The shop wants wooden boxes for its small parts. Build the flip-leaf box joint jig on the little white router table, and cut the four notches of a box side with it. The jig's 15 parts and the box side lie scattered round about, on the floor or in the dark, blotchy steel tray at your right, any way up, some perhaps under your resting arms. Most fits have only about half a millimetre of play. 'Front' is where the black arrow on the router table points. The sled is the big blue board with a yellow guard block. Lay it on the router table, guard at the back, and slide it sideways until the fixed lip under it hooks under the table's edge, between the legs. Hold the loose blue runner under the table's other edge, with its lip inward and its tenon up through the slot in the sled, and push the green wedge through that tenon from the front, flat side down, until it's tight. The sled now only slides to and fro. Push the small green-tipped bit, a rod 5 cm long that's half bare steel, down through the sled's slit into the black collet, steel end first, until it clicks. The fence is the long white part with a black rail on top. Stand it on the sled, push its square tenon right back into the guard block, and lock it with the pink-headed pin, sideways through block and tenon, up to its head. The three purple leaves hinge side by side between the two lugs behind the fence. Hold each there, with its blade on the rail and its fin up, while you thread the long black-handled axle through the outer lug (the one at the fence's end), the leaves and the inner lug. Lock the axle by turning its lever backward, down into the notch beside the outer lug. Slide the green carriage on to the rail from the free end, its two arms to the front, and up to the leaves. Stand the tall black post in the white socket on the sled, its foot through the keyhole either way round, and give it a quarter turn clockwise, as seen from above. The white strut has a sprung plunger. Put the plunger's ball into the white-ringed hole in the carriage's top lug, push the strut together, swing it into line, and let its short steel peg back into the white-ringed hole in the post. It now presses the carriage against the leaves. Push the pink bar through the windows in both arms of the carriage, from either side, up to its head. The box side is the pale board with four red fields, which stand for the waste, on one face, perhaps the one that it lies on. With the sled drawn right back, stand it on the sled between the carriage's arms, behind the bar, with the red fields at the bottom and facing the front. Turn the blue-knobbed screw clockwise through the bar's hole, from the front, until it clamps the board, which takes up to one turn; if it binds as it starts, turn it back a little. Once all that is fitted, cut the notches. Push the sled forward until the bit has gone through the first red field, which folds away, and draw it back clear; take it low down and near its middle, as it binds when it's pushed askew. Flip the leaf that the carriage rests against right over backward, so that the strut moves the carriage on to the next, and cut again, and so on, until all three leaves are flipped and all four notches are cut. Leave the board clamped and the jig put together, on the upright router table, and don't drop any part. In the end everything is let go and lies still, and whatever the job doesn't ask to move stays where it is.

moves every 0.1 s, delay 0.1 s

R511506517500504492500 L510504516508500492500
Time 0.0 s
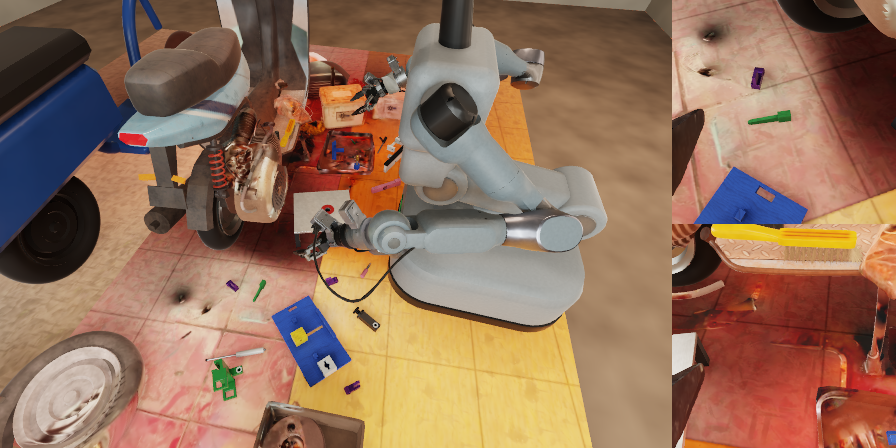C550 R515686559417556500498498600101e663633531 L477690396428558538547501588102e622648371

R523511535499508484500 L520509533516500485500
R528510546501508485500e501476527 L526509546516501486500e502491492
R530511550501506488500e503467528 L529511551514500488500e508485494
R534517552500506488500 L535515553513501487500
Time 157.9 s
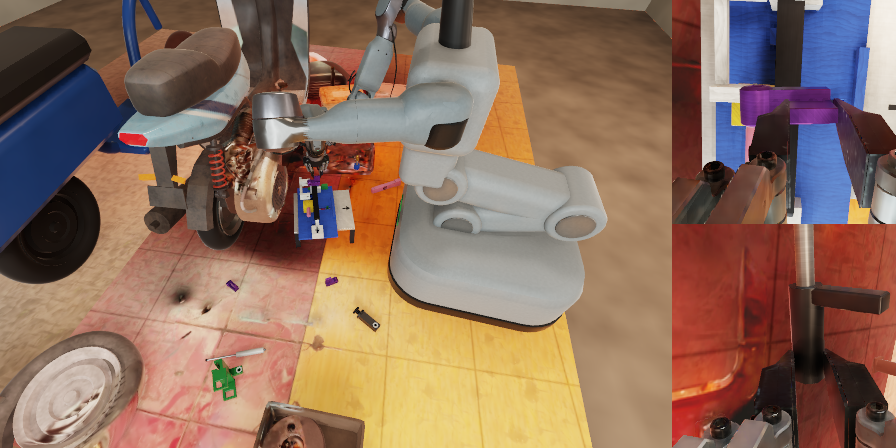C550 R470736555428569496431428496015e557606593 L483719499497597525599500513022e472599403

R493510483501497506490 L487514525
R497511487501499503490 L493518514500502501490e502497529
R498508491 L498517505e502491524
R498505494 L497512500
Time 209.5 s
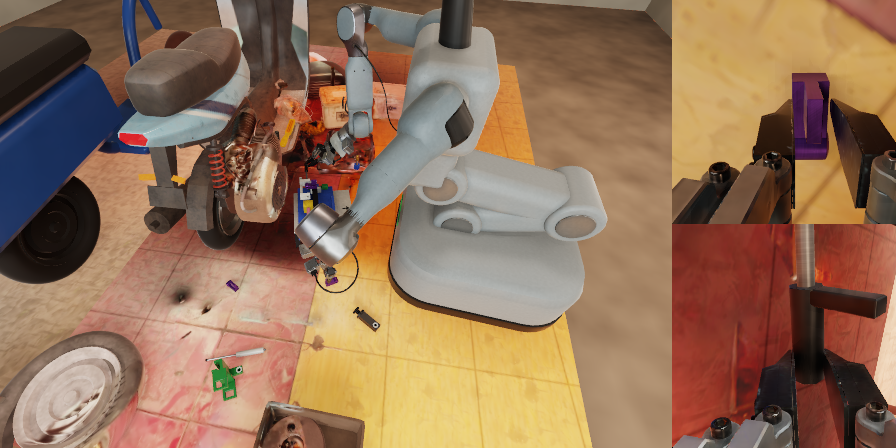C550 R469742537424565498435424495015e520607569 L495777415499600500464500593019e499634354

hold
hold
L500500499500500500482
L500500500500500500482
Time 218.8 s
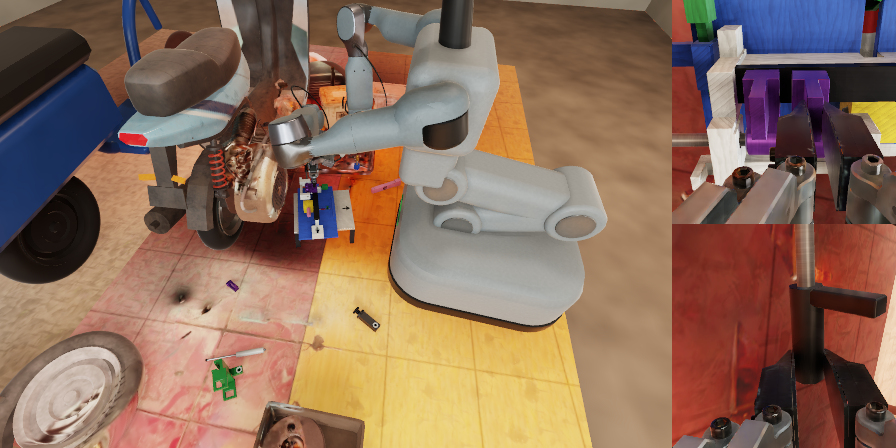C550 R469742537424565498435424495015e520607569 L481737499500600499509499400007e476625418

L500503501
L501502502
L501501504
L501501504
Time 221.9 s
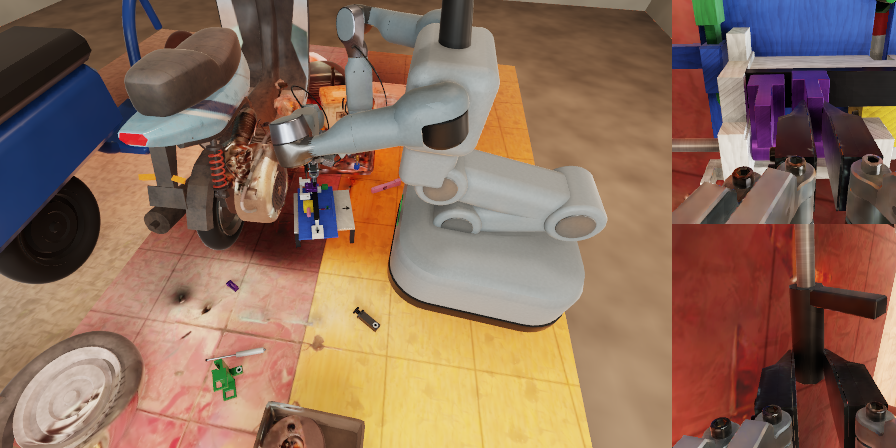C550 R469742536424565500435424495015e519607568 L482737501500600499509499400007e476626419

R502500490
R501500493
R501500495
R501500496
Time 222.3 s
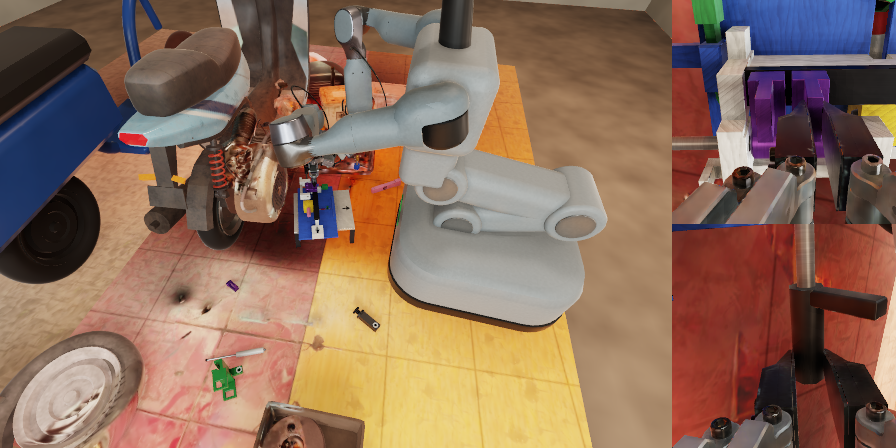C550 R469742533424565499435424495015e518607566 L481737501500600499509499400007e476626419

R501499497
R501499497
R501500498
hold
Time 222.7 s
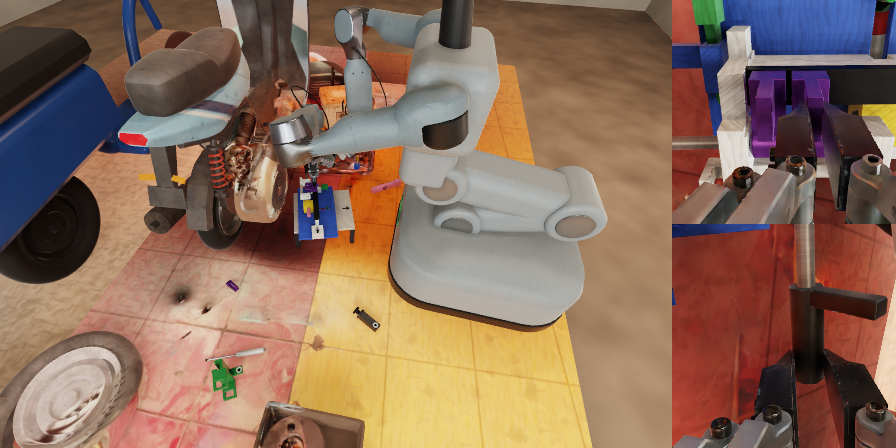C550 R469742533424565499435424495015e518608566 L482737501500600499509499400007e476626419

hold
L500500500500500500514
L500500500500500500507
L500500500500500500505
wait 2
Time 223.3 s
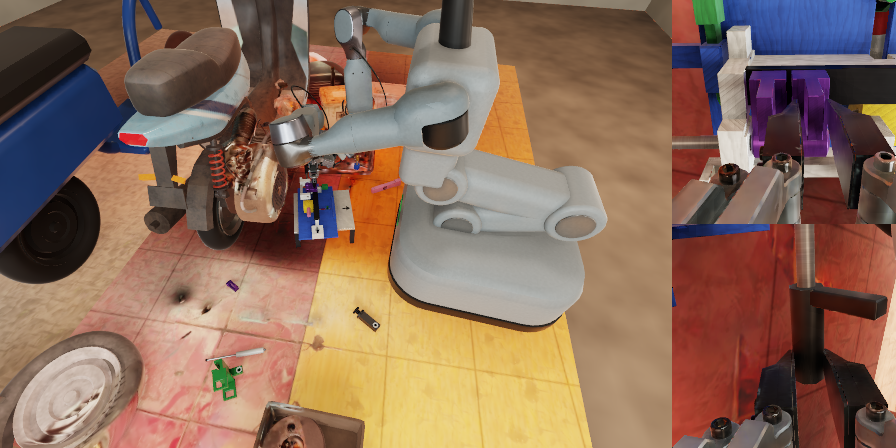C550 R469742533424565499435424495015e518608566 L482737501500600499509499400014e476624419

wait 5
L500485501500500500504
L500469501
L503451491501505502500
L509443480501510504500
L503447465501512504500
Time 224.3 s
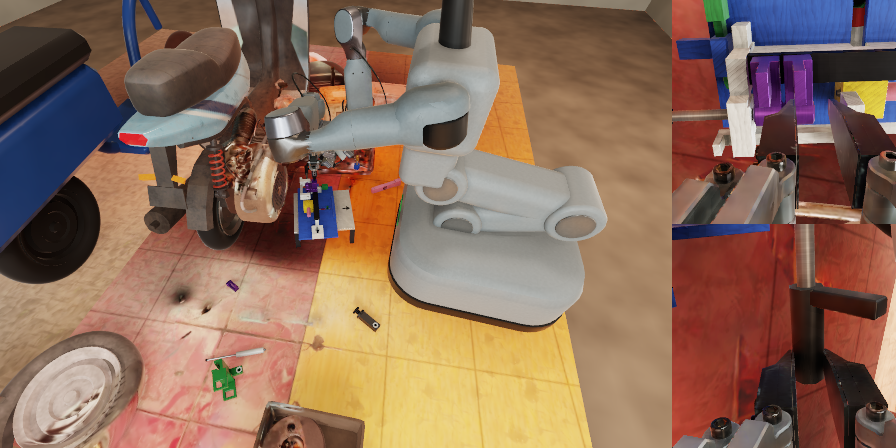C550 R469742533424565499435424495015e518608566 L483720497498600499503499400017e474615412

L493455455502513504500e495452451
L480469444501511504500e501454442
L475477441501511504500
L470489439501509503500
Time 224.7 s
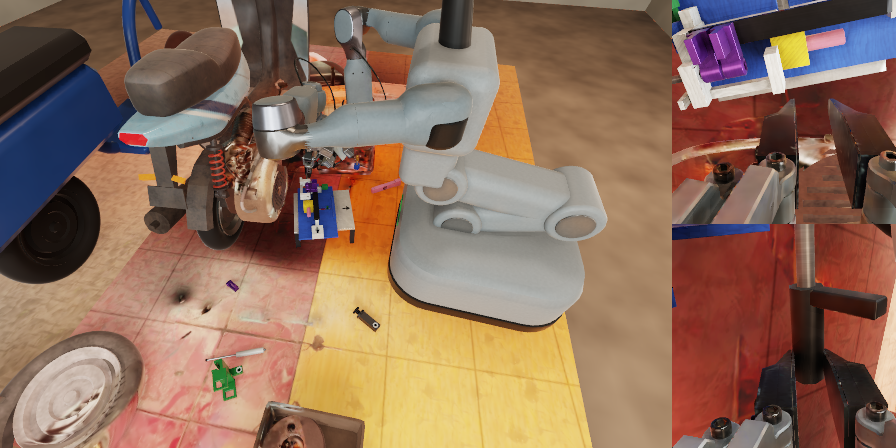C550 R469742533424565499435424495015e518608566 L476706477493600503485501401017e474600391

L468495440500508503500
L467502441500508503500e521487447
L465506443501508502500e524491450
L463512442500506502500
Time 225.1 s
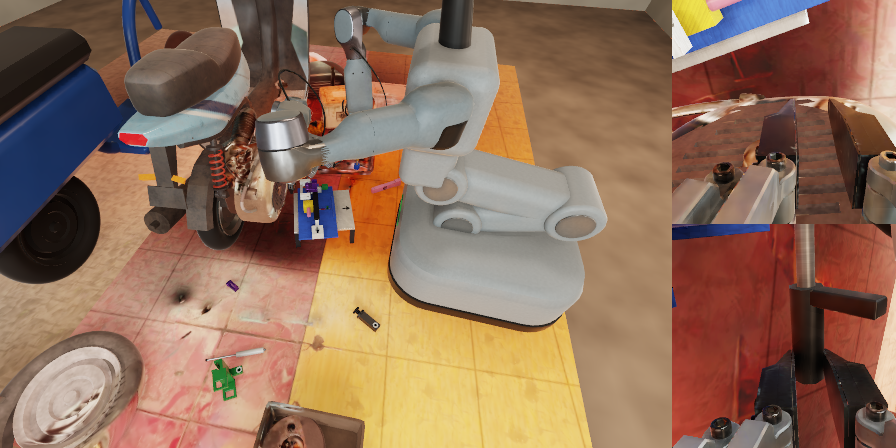C550 R469742533424565499435424495015e518608566 L462706453489599506472502404017e482595369

L461515444500505503500
L461520446500506502500
L460524447500506502500
L459531448500505502500
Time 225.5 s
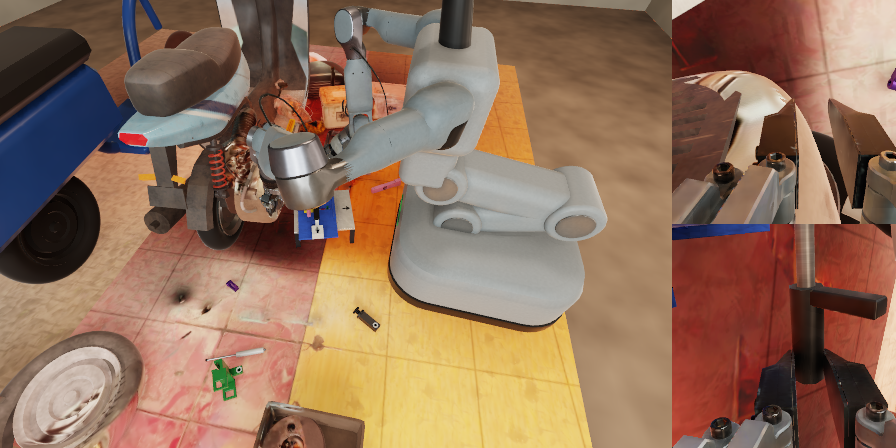C550 R469742533424565499435424495015e518608566 L445712433486599508461502408017e489596356

L460535450500505501500e505503494
L461540454500506501500e496502504
L459542455499506503500
L460548461499506503500
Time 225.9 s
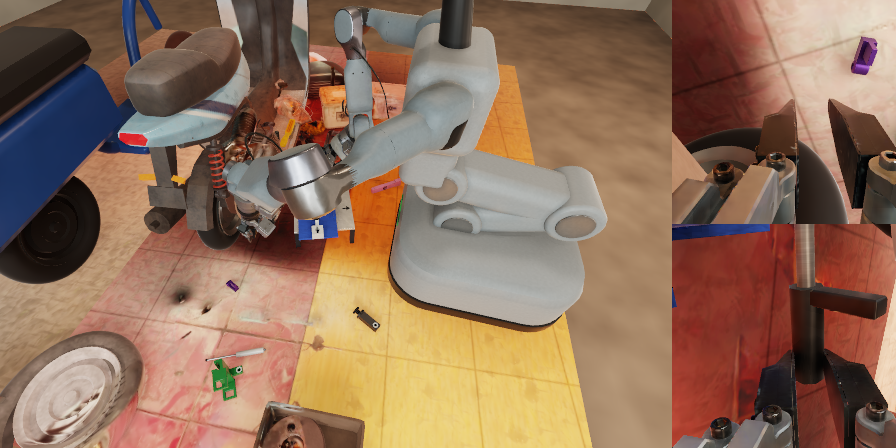C550 R469742533424565499435424495015e518608566 L429727417483598512451502413017e490600356

L463554466499506502500
L465559474499506502500e477524536
L467561478499506502500e478532542
L475553483498505502500
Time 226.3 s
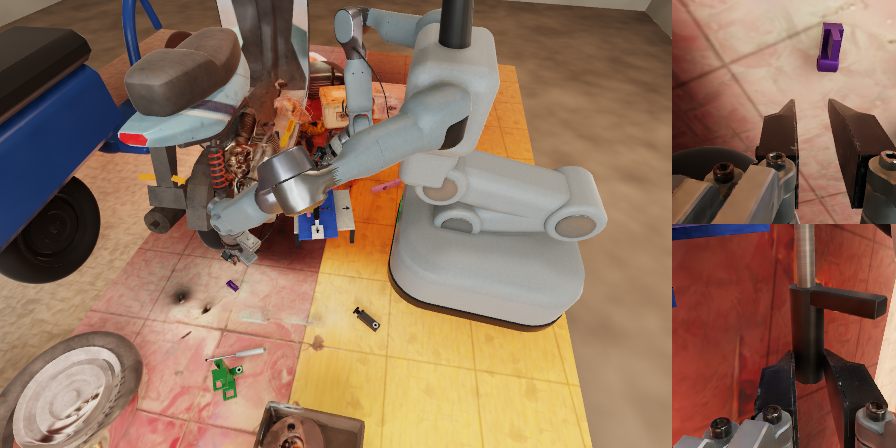C550 R469742533424565499435424495015e518608566 L415749411482597516441502419017e484609366

L481545487498502502500
L489532493
L494522495
L496510495
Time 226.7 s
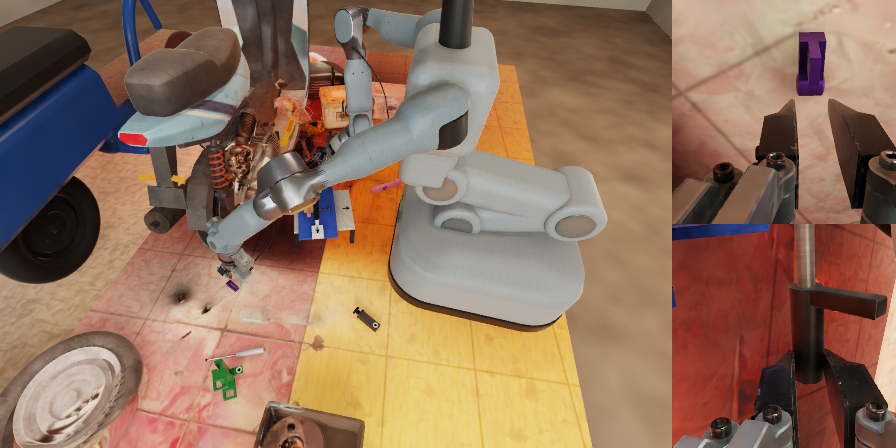C550 R469742533424565499435424495015e518608566 L410763408481597515439500421017e480620376

L498504498
hold
hold
hold
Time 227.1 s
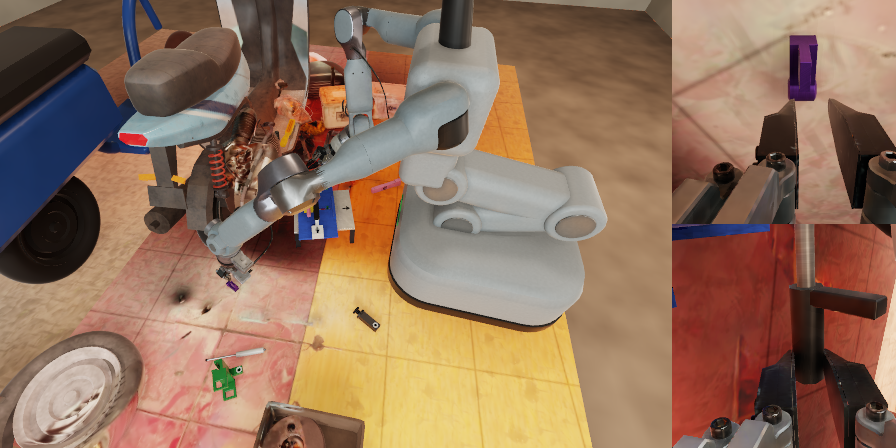C550 R469742533424565499435424495015e518608566 L410764408481597515439500420017e480623378

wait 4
L499511500
L498520501501501500500
L499522500
L498515496
L497511497
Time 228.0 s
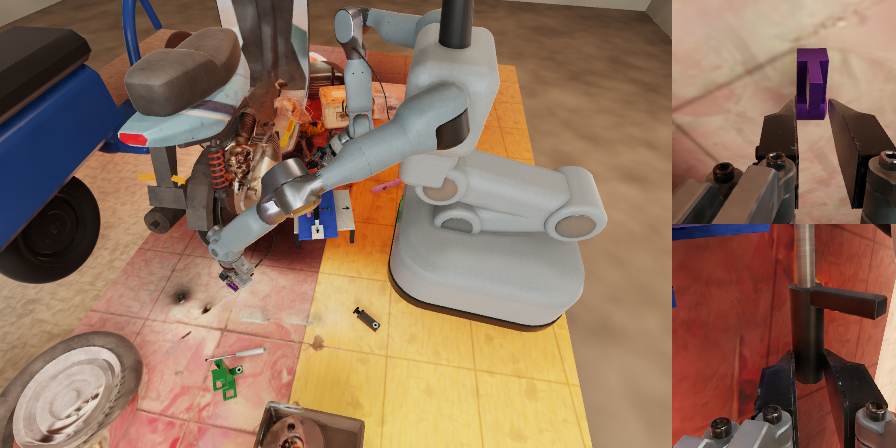C550 R469742533424565499435424495015e518608566 L410771409481597516439501421017e481629382

L497510500
L497509500
L497507500
L497506499
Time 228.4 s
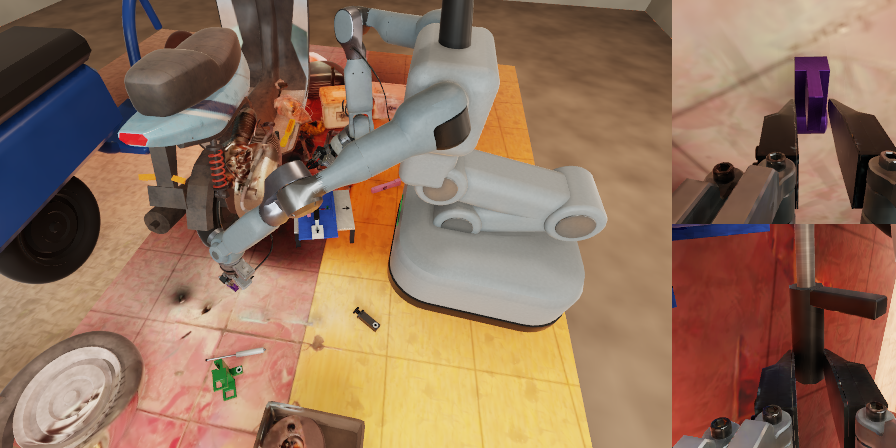C550 R469742533424565499435424495015e518608566 L409775409481597516439501421017e482633385

L498506500
L499506500
L499506499
L499504499
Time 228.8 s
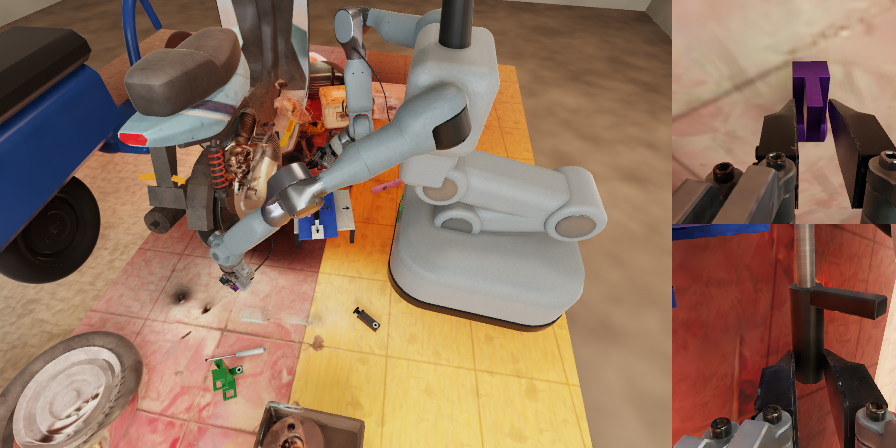C550 R469742533424565499435424495015e518608566 L408777409481597516439501421017e482636387

L499502499
hold
hold
hold
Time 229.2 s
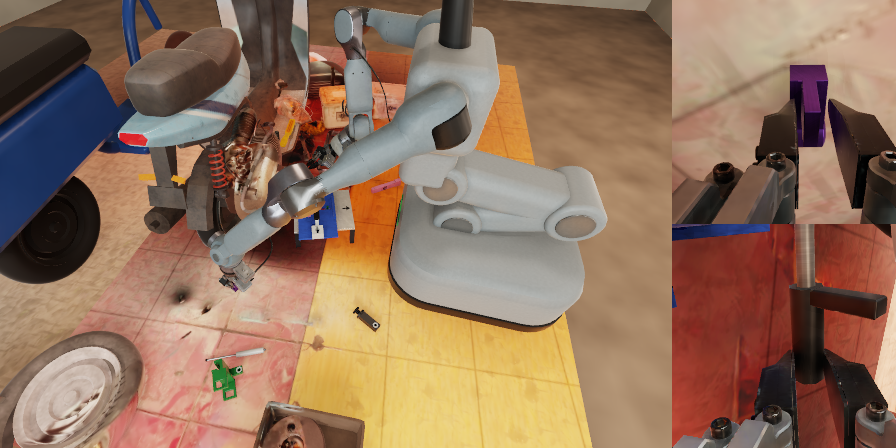C550 R469742533424565499435424495015e518608566 L408778409481597516439501421017e482637388

L500500500500500499483
L500500500500500499483
L499500499500500500490
L500500499500500500494
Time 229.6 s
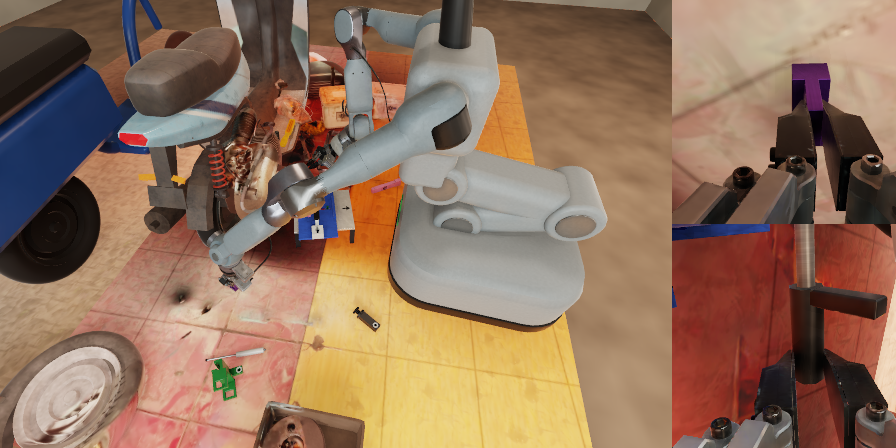C550 R469742533424565499435424495015e518608566 L408778410481597516439501421007e482635387

L500500499500500500494
L500500499500500500494
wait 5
L500480500
L500460500
L498467503
L501489508
